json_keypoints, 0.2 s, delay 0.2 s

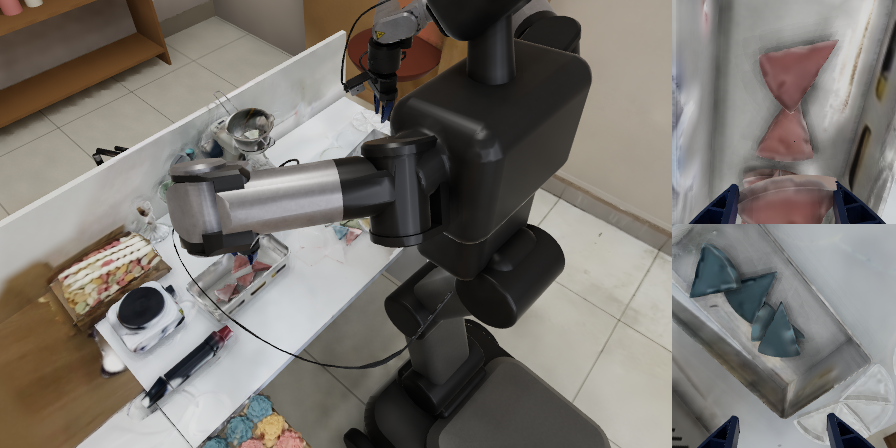R 430 -261 166, 0 0 -100, 89 -45 0, 42. L 343 330 98, 0 0 -100, -96 -27 0, 43. Camera -276 610 1011, 45 -44 -77, -70 -72 0
{"right": {"points": [430.4, -261.2, 286.2, 402.4, -246.6, 166.3, 458.0, -274.8, 166.1]}, "left": {"points": [342.7, 330.1, 218.2, 312.3, 321.1, 98.2, 373.4, 338.3, 98.3]}}

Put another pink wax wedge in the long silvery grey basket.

{"right": {"points": [430.5, -261.2, 286.1, 402.8, -246.7, 166.2, 457.9, -274.7, 166.0]}, "left": {"points": [342.8, 329.7, 193.8, 314.1, 321.6, 73.8, 371.7, 337.7, 73.8]}}
